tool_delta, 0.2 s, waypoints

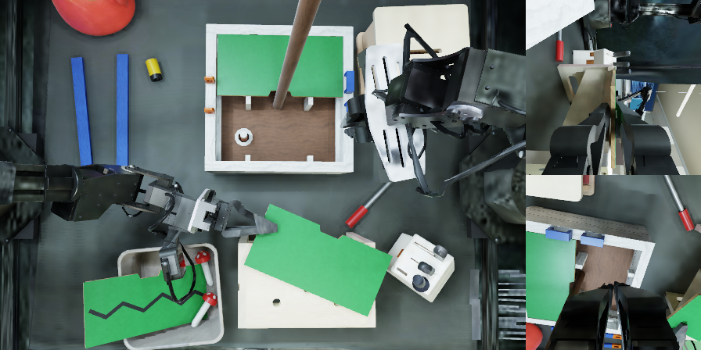R 132 512 81, -17 98 0, 17 3 -99, 0. L 26 569 -60, 94 3 -33, 3 -100 -2, 5. Camera 701, 3 100 3, 100 -3 0

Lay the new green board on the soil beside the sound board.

R505500510498504501500 L501531484502502500495
